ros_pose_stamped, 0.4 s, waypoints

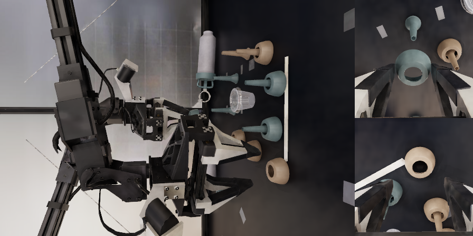R 18 86 50, 0 -1 -100, 50 86 -1, 54. L 209 13 98, 0 1 -100, -95 32 1, 36. Camera -311 7 198, 99 2 -14, -14 0 -99
right_pose: {position: {x: 0.0185, y: 0.0858, z: 0.0502}, orientation: {x: 0.261, y: 0.965, z: -0.007, w: 0.002}}
right_gripper: {position: 0.0536}
left_pose: {position: {x: 0.2088, y: 0.0132, z: 0.0979}, orientation: {x: -0.582, y: 0.813, z: 0.006, w: 0.003}}
left_gripper: {position: 0.0364}

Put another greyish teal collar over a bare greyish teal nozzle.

right_pose: {position: {x: 0.0139, y: 0.0892, z: 0.0580}, orientation: {x: 0.258, y: 0.966, z: -0.001, w: 0.000}}
right_gripper: {position: 0.0537}
left_pose: {position: {x: 0.2036, y: 0.0002, z: 0.0861}, orientation: {x: -0.603, y: 0.798, z: -0.001, w: 0.001}}
left_gripper: {position: 0.0256}
